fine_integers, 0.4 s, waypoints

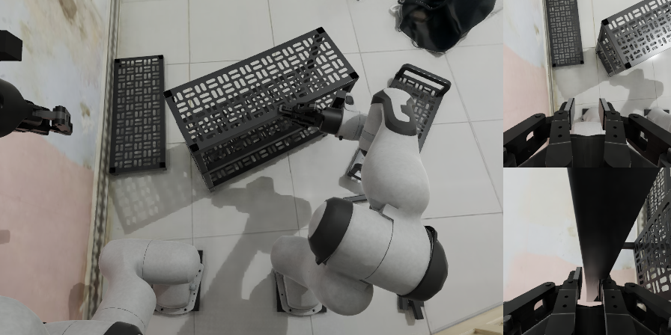R 419 -139 395, 21 98 2, 2 1 -100, 17. L 180 278 747, 28 0 -96, 1 -100 0, 30. Camera -50 -39 1190, 35 0 -94, 1 -100 1
41910,-13909,39501,-15488,1459,-1802,1710,17970,27835,74671,-31080,-92,-4428,2988

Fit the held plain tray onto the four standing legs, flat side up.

42118,-14061,38935,-15531,1447,-1684,11,17951,27860,74678,-31062,-88,-4433,2974
